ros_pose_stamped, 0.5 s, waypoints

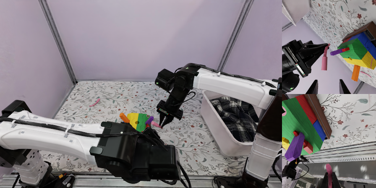R 180 -70 184, -22 35 -91, -45 -87 -23, 7. L 89 -18 243, 79 -28 -55, -24 68 -69, 34. Camera -172 9 649, 77 2 -64, 2 -100 -1
right_pose: {position: {x: 0.1801, y: -0.0695, z: 0.1843}, orientation: {x: -0.954, y: 0.211, z: 0.150, w: 0.152}}
right_gripper: {position: 0.0074}
left_pose: {position: {x: 0.0888, y: -0.0184, z: 0.2433}, orientation: {x: -0.273, y: 0.837, z: -0.289, w: 0.375}}
left_gripper: {position: 0.0342}

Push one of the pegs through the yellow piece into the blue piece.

right_pose: {position: {x: 0.1792, y: -0.0684, z: 0.1856}, orientation: {x: -0.953, y: 0.211, z: 0.153, w: 0.152}}
right_gripper: {position: 0.0000}
left_pose: {position: {x: 0.1029, y: -0.0215, z: 0.2470}, orientation: {x: -0.253, y: 0.829, z: -0.298, w: 0.400}}
left_gripper: {position: 0.0340}
